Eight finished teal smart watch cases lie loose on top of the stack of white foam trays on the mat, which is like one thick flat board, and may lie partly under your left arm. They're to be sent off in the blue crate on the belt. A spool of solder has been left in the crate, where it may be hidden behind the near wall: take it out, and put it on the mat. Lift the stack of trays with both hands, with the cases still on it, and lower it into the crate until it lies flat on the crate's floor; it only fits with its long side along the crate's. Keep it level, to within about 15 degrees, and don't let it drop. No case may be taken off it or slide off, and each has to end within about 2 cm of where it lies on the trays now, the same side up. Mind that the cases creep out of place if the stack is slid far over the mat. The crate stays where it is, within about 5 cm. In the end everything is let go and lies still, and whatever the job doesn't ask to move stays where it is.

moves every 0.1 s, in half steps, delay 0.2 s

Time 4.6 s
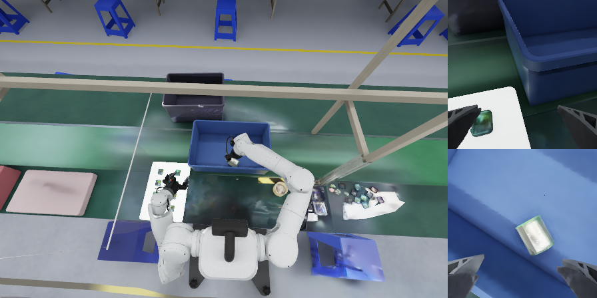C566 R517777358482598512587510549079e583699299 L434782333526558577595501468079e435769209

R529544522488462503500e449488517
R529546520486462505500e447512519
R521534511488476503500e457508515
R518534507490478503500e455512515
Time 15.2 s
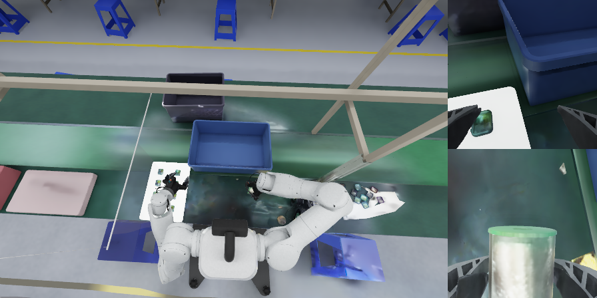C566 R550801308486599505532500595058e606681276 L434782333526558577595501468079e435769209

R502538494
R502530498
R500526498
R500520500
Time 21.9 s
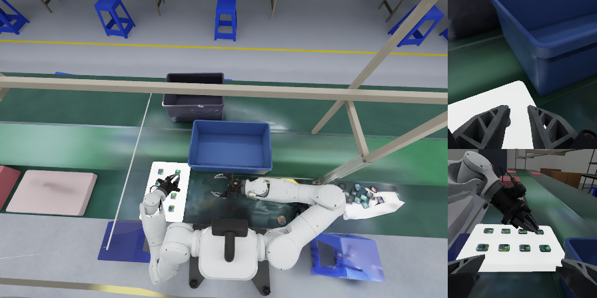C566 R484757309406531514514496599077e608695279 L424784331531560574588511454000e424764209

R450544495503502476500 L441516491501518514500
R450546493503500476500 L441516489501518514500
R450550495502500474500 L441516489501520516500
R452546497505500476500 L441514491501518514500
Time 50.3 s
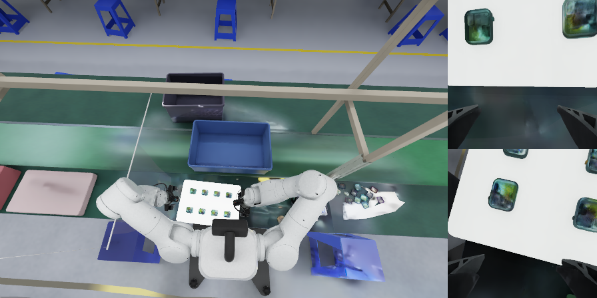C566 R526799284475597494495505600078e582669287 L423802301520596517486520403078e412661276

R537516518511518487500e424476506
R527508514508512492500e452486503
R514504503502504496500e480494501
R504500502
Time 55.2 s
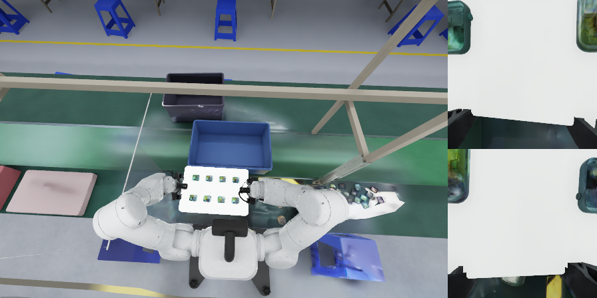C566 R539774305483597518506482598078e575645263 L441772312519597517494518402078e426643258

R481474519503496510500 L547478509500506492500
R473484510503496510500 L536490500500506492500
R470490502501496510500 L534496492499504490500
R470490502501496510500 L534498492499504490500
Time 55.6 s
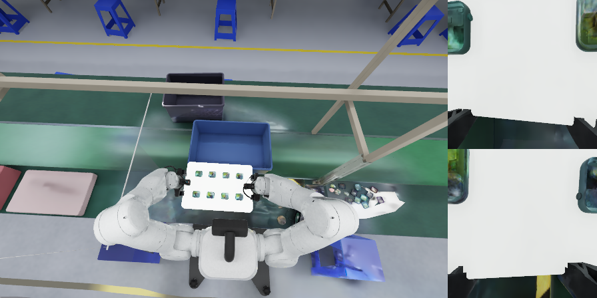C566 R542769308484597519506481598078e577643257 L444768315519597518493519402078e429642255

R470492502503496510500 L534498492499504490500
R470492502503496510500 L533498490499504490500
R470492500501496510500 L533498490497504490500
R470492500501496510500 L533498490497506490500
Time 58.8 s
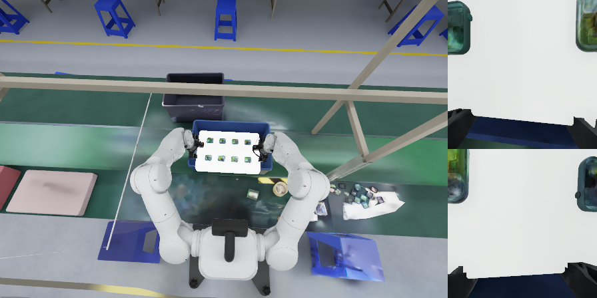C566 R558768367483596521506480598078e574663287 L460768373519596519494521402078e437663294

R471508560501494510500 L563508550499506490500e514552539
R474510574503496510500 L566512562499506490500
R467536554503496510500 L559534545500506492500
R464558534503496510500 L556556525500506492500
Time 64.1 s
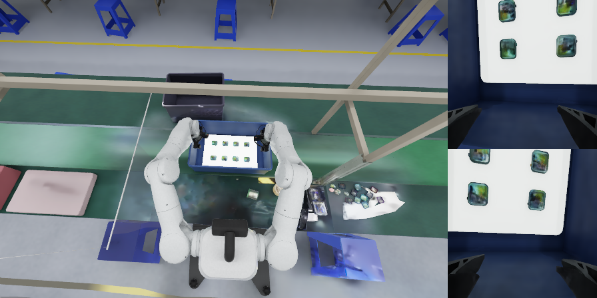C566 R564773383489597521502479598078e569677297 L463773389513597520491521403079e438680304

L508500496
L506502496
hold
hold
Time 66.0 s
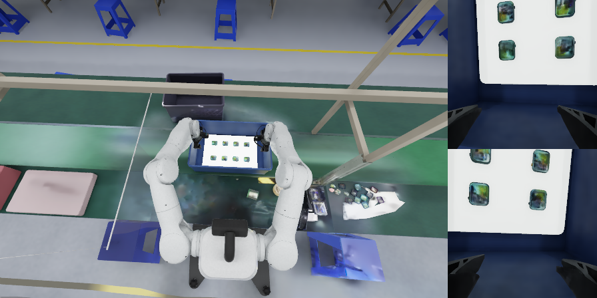C566 R564774382489597521503479598078e569677297 L463773388513597519491521403079e437680304

done
